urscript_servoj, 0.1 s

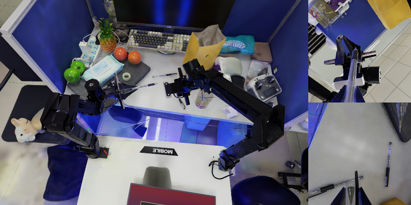R joints 36 88 69 -39 -11 -77, 304 -52 153, 29 46 -84, 83 31 46, 13. L joints -2 84 18 66 69 -137, 275 135 177, 34 -94 0, 71 25 66, 8. Camera -176 14 894, 47 3 -88, 9 -100 1
servoj([0.6269, 1.5361, 1.2094, -0.6723, -0.1960, -1.3409]) # right
rq_move(217) # right
servoj([-0.0282, 1.4650, 0.3136, 1.1581, 1.2005, -2.3910]) # left
rq_move(231) # left

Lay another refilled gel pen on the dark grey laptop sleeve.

servoj([0.5977, 1.5548, 1.1492, -0.6700, -0.2427, -1.3463]) # right
rq_move(255) # right
servoj([-0.0286, 1.4572, 0.3149, 1.1456, 1.1994, -2.0106]) # left
rq_move(255) # left
